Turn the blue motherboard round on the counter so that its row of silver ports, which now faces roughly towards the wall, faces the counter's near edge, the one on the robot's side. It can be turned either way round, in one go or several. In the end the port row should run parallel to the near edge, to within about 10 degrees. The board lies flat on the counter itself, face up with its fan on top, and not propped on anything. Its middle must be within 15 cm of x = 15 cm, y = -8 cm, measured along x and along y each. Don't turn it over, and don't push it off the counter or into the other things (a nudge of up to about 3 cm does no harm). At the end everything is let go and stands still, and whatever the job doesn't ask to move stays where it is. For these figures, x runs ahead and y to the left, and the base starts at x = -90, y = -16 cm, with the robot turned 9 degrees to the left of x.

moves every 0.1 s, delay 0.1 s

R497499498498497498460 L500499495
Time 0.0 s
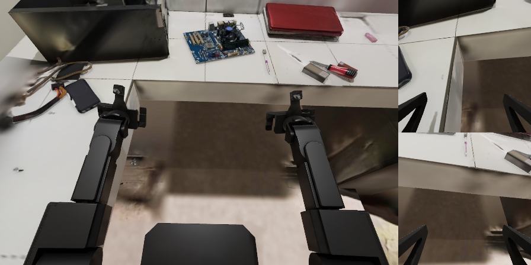C558 R578626349512552585598483496099e581604231 L438625353492551585599516499099e429604234

R493498498497493497460 L502498491
R491494496496488494460 L502495484
R488492494493485492476 L501496476
R486491493493484492492 L500495473
R485489495494484492500 L499492474
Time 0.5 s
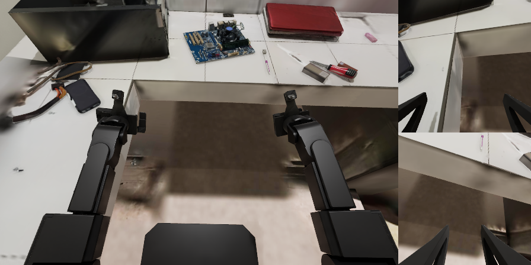C558 R573626346501562579595474518041e588602232 L439625345492552585599516499099e429605227

R485490495494484492500 L498491475
R484487498495484493500 L498492475
R485484500495484493500 L497493475
R485485499495484492500 L498492475
R486486498495484492500 L498492475
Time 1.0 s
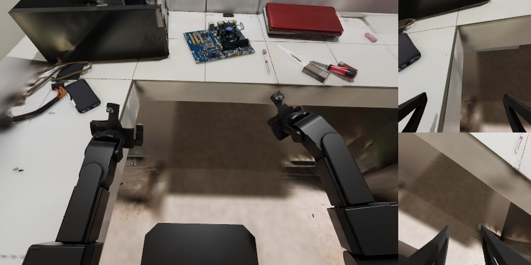C558 R566625341490574567581468549041e597597236 L438624332492552585599517499099e429604215

R484487497495484493500 L498492475
R485487499495484492500 L498492475
R485487498494483492500 L498492475
R485487499495484492500 L498492475
R487489498495485492500 L498492475
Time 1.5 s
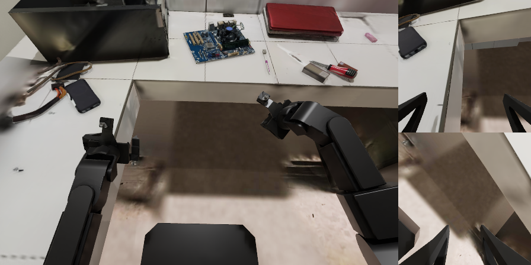C558 R558622337483584551559467574041e602591245 L438623320492552585599516499099e428602202

R485491497493484493500 L498493475
R487491497493484492500 L499492476
R489491499494485492500 L499492475
R489494498493485492500 L499492475
R488495497492485492500 L499493475
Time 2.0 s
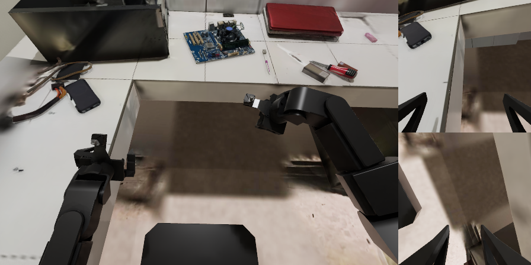C558 R549619333482593533530473592041e604585257 L438622307492552585599517499099e428597190

R488494498493485492500e506474535 L499493475
R487494498493484492500e507469537 L499493475
R493494497493484489500 L500493475
R492495498493485490500 L500492476
R488496496493486493500e497472533 L500493477
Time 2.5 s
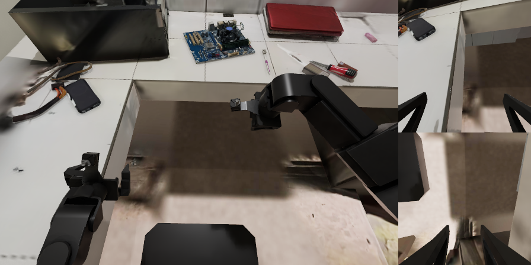C558 R544616329490598514499485599041e605574272 L437620295492552585599517499099e428591178

R489496500496491496500e500472528 L500494485
R495495502498492494500 L501495488
R500498499496494494500 L501494490
R497498500496493495500e498476520 L501495488
R495496501497494497500e499473521 L501496490
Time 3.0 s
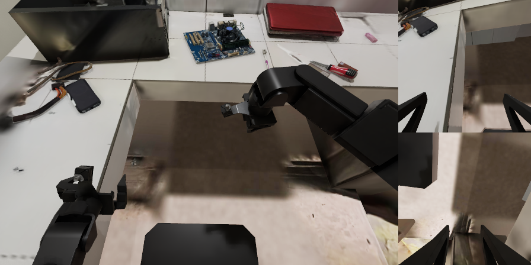C558 R539616326494600505484494599041e604566281 L437620288492552585598517499099e428587171

R499494504499495496500 L501495493
R502498502499497497500 L501495493
R500500500497496497500e498479514 L500495492
R497497501497495497500e496473519 L501496492
R502493506500497496500 L501496494
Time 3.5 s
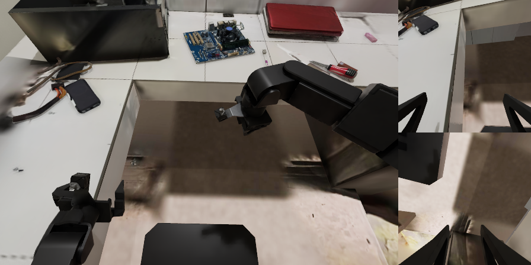C558 R536615325499600499472500596041e602558288 L437619284492552585598517499099e427584168

R502497504 L501496498
Re500493504 L501496500
R501500502e500493503 L501496500
R504497504 L501496500
R503496505 L501496500
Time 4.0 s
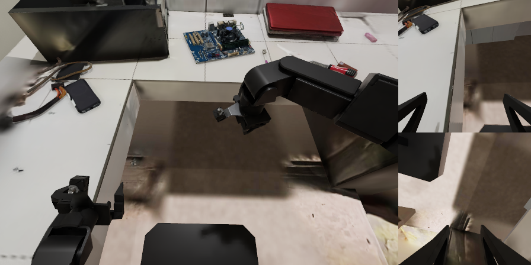C558 R536615325500600499472501596041e602554291 L437619283492552585598517499099e427583167

R502497504 L500497500
R501498502
hold
hold
hold
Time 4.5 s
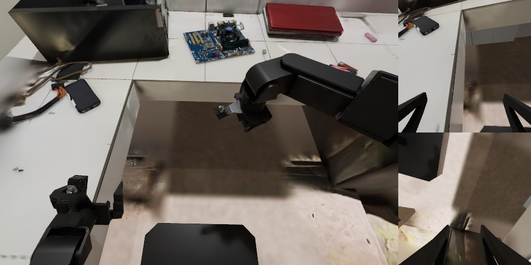C558 R536614326500600500473500596041e602553292 L437618283492551586599517499099e427583167

hold
B505500500
B510500500
B515500500
B519500500
B520500500
B520500500
B520500500
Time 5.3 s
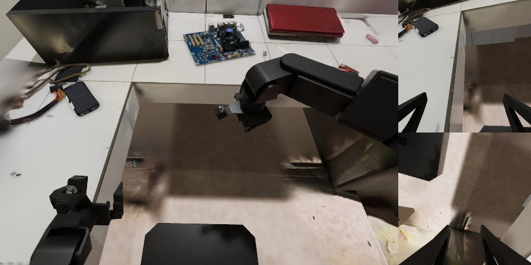C558 R536614326500600500473500596041e602553292 L437618283492551586599517499099e427582167

B520500500
B520500500
B520500500
B520500500
B520500500
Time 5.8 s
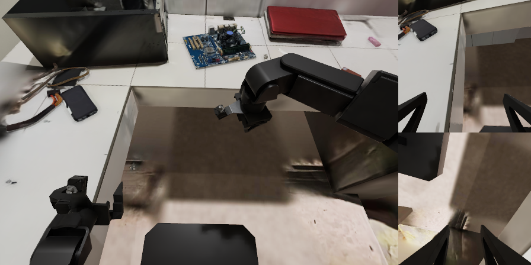C558 R536614326500600500473500596041e602553292 L437618283492551586599517499099e427582167

B520500500
B520500500
B520500500
B520500500
B520500500
